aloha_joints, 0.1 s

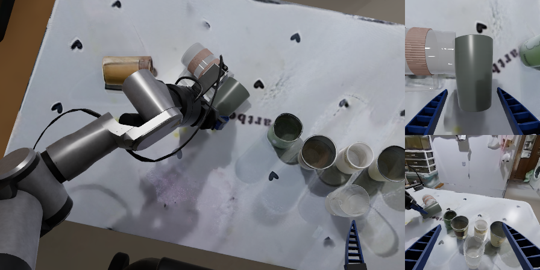R joints 57 -18 -24 -136 62 -36 2, 245 -316 281, 93 25 -26, 27 -96 3, 102. L joints -42 28 -43 -76 -133 -57 -101, 459 41 55, 31 -37 -88, -50 -85 19, 81. Camera 174 3 1061, 21 5 -98, 21 -98 0
[-0.728, 0.489, -0.751, -1.322, -2.329, -0.989, -1.759, 0.79, 1.000, -0.307, -0.417, -2.366, 1.081, -0.622, 0.027, 1.00]

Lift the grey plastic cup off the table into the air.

[-0.743, 0.447, -0.759, -1.239, -2.327, -0.951, -1.731, 0.78, 1.000, -0.307, -0.417, -2.366, 1.081, -0.622, 0.027, 1.00]
